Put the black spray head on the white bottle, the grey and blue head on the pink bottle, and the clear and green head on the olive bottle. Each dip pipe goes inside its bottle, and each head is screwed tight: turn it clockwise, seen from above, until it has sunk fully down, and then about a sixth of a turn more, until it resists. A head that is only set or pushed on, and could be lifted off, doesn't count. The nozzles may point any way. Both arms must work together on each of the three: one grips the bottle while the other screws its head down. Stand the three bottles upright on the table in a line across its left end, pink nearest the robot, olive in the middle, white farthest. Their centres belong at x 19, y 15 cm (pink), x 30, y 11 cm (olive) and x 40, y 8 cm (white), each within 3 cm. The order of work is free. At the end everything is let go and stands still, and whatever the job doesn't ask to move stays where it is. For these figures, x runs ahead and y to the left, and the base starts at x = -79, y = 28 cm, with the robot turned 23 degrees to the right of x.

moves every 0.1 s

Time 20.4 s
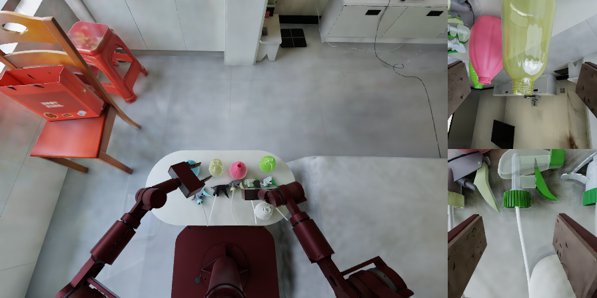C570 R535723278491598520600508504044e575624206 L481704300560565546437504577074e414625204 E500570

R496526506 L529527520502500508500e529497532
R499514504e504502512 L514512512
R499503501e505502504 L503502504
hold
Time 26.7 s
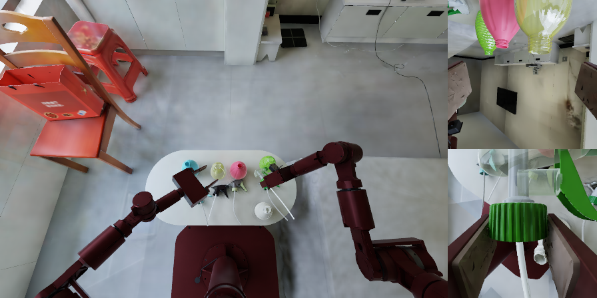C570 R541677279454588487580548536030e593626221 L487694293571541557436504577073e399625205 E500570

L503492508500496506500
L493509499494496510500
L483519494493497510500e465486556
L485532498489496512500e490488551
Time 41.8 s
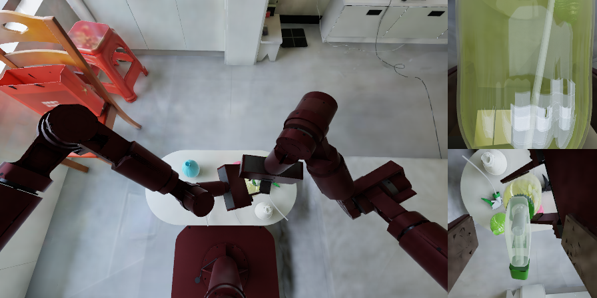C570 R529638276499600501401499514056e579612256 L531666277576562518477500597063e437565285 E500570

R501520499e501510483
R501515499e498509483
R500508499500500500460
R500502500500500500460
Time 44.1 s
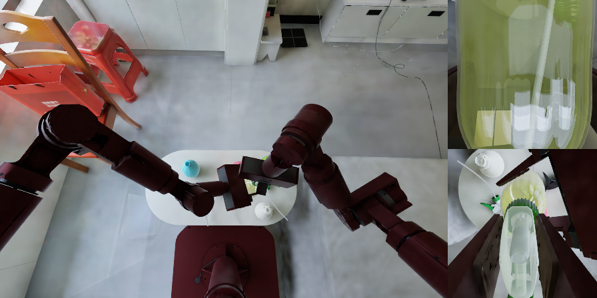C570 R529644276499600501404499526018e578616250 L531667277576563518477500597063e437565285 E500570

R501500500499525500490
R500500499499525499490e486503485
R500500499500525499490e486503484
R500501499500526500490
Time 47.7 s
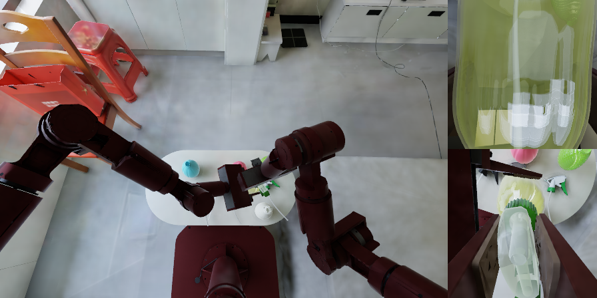C570 R528646276499600501594501534019e560616229 L531666277576562518478500597062e437565285 E500570

R500500500500505500490
hold
R501500500500495500490
R501500500500487500490
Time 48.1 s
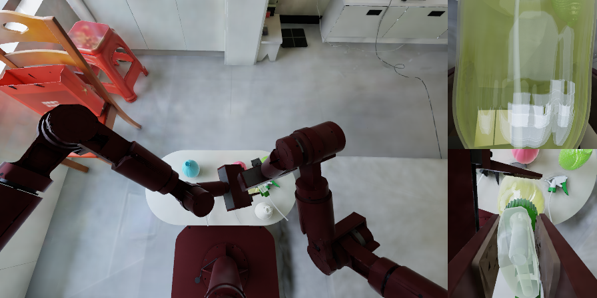C570 R528646276498600501593501538019e560617229 L531666277576562518477500597062e437565285 E500570

R501498500500490500490
R501495500e510501513
R500494500e510501515
R501493501
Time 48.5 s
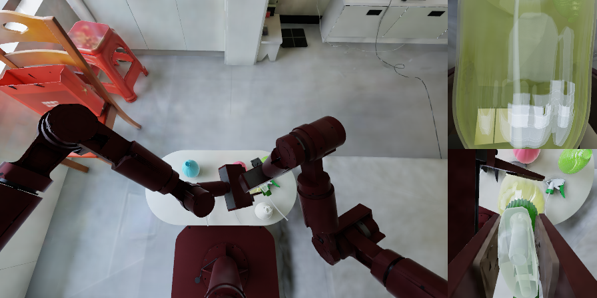C570 R529645277499600501590501543018e564617233 L532665277577561518477500597062e437565285 E500570

R501496500
R500500500
R500500500 L498502499
L498502499
L499501499
R500500500500500500533
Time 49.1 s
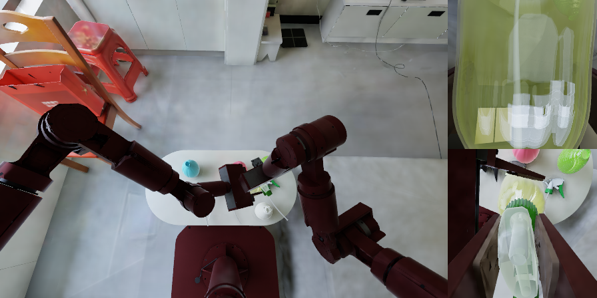C570 R529644277499600501590500543025e564617234 L532665277577561518477500597062e437564285 E500570

R500500500500500500533 L499502499
R500500500500500500518
hold
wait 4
R500478500
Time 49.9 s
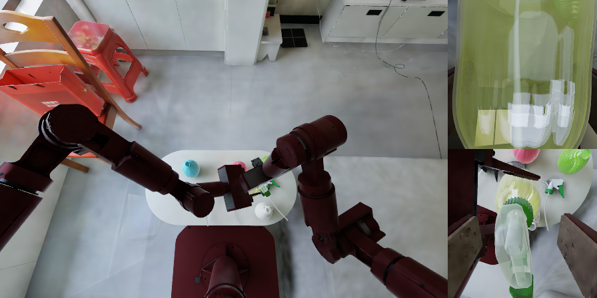C570 R529644277499600501590500543050e564617234 L531666277576562518477500597062e437565285 E500570

R500456500
R500460504499503508524
R500472506498507515524
R500497508494513523506 L480503503496499495490
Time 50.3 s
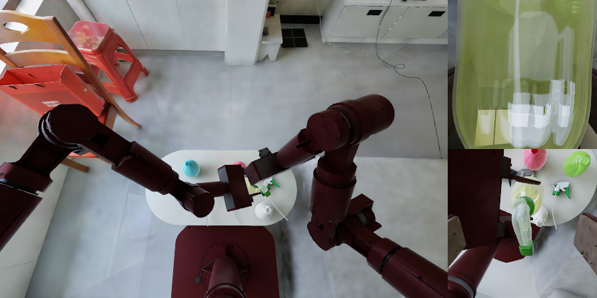C570 R529628278483599499592516536074e561613239 L530666277577561517477501597062e433567285 E500570

R500517510490518530500e517515476 L461506505492497490490e430533509
R502526508486523530500e520517471 L445510508490494488490e405546497
R502527507484525527500 L439511508490493486490
R501529507483526525500 L435514509491489488490
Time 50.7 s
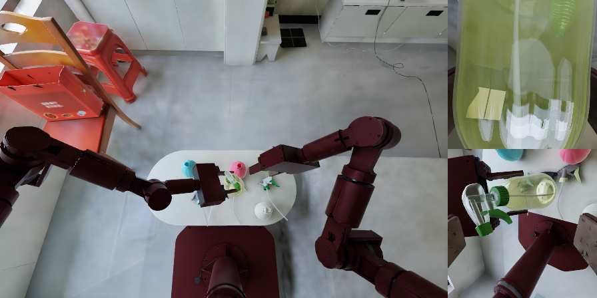C570 R529638282443582493582557498074e565618228 L508670281586549517470520593062e397584281 E500570

R501530507481527523500e508507471 L434516508494487491490
R501531506480529521500e509507472 L437516508496486493490
R502533506480529519500 L436519508497485495490e442522450
R501535506479529517500 L437520508498484499490e452515453
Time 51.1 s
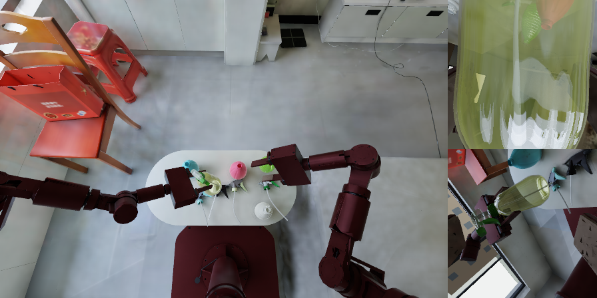C570 R530650285421562501555571455074e566620218 L485675284586541530457529585062e371595265 E500570

R500536506479530517500 L436523506499484503490
R501538506478531515500e502501473 L438523507500484506490
R501538505477531513500e504501473 L439524508501484509490
R503541504478531511500 L440526508502485512490e479500475
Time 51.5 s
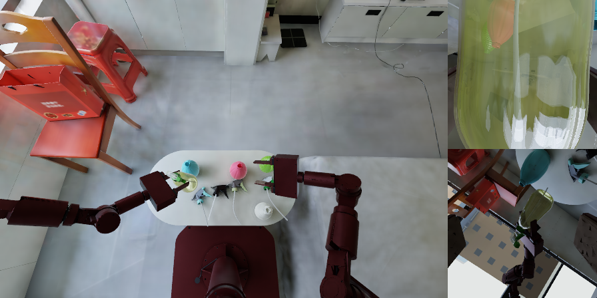C570 R530668289415546525504554416074e564619207 L456686288570549551433521572062e358597251 E500570

R502541505478531511500 L441526507502487515490e482500477
R501542506478532510500e489493482 L444530505501489516490
R501542506478532508500e490493481 L448532506501491516490
R502543505479532507500 L467539505501495511490
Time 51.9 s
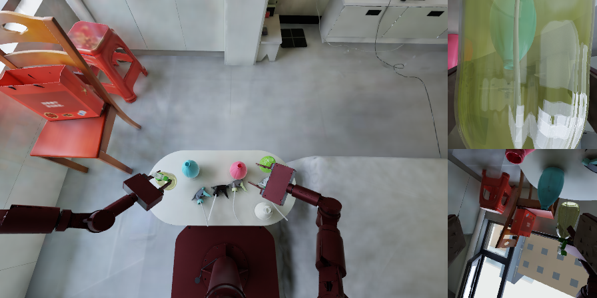C570 R531684291424546547461526412074e559616200 L435697291551560561422504562062e354597246 E500570

R501543506479533506500 L484547502500498506490
R495542510483527504500 L497541499e523524487
R490541514488519502500 L501534499e521522486
R486533517494510501500 L502519497
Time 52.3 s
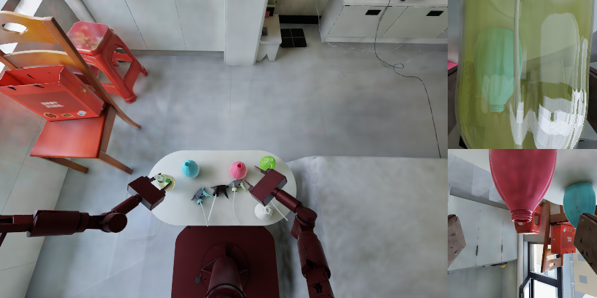C570 R529704296443556561427501431074e555614201 L431715291546563562420499560062e363606242 E500570

R483525519498503501500 L502505498
R492512512e513508511
R499502505e509505499
hold
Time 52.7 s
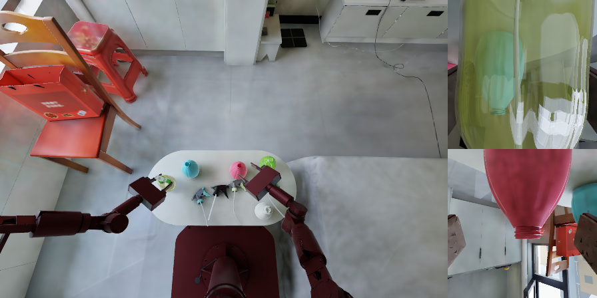C570 R526708301444555562426500433074e558616207 L431716291546563562420499560062e363607242 E500570

hold
L500501500
hold
L500501500
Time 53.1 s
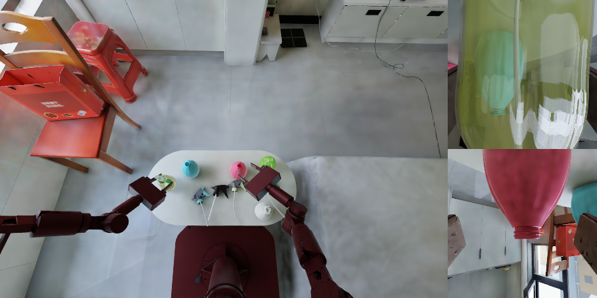C570 R526708301444555562426500433074e558616207 L431716291547563562420500560062e364607242 E500570

L500502500
L501503500
L500500500
L500500500
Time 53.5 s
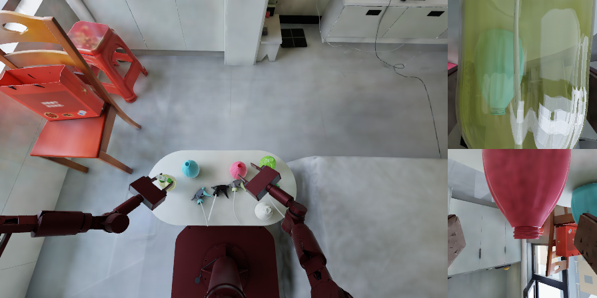C570 R526708301444555562426500433074e558616207 L431716292547562563420499560062e364607242 E500570

hold
hold
hold
L500501500500500500514
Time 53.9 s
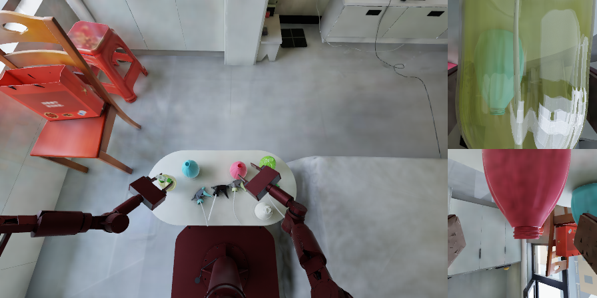C570 R526708301444555562426500433074e558616207 L431716292547562563420499560064e364607242 E500570

L500501500500500500512
L499501499500500500507
hold
hold
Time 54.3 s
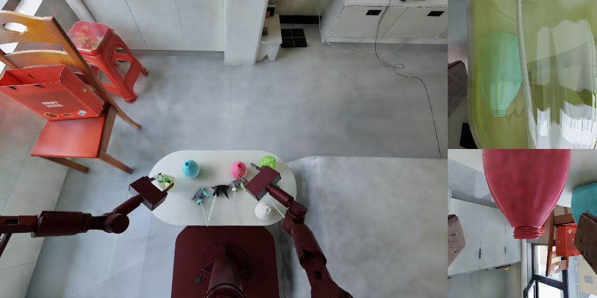C570 R526708301444555562426500433074e558616207 L431716291547563562420499560074e364607242 E500570

hold
L495499493
L489497485
L482496477
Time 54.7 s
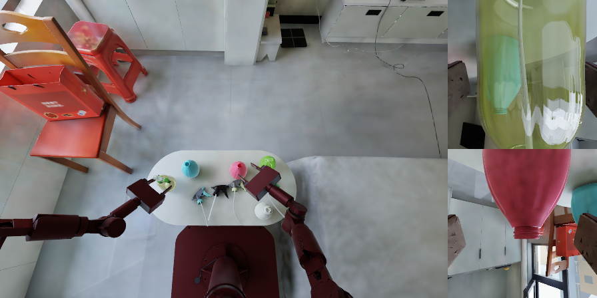C570 R526708301444555562426500433074e558616207 L429716288547563562420500560074e362607240 E500570

L478496472
L481494467501507500500
L485492465502514499500
L497492470506525499500e484490492
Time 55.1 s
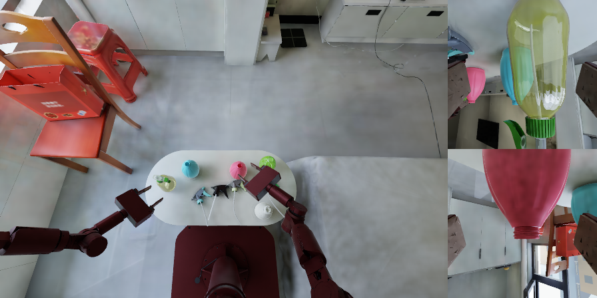C570 R526708301444555562426500433074e558616207 L422713275554561558427499568074e354603235 E500570

L509491476509533500500e492492503
L514492479512535503500
L516492482514535504500
L519492485516534506500
